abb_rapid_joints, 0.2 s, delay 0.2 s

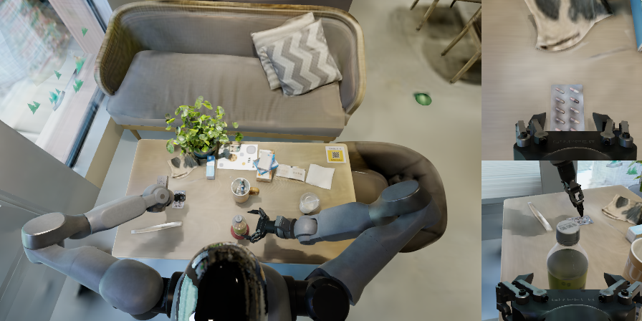R joints -149 -43 53 125 59 15 12, 272 -18 151, 21 79 -57, 96 -26 -1, 100. L joints -4 -18 81 -109 -119 22 -42, 413 314 50, 31 -1 -95, 0 -100 1, 69. Camera 12 -33 1296, 44 3 -90, 3 -100 -2
T_ROB_R: MoveAbsJ [-148.9,-43.1,53.2,125.1,59.3,15.1,11.8], vmax, fine, tool0;
T_ROB_R: g_MoveTo 99.6;
T_ROB_L: MoveAbsJ [-4.5,-18.0,80.9,-109.5,-119.1,22.5,-41.8], vmax, fine, tool0;
T_ROB_L: g_MoveTo 69.2;

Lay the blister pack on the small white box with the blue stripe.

T_ROB_R: MoveAbsJ [-135.2,-33.5,43.2,130.1,56.4,14.5,4.1], vmax, fine, tool0;
T_ROB_R: g_MoveTo 100.4;
T_ROB_L: g_MoveTo 70.1;
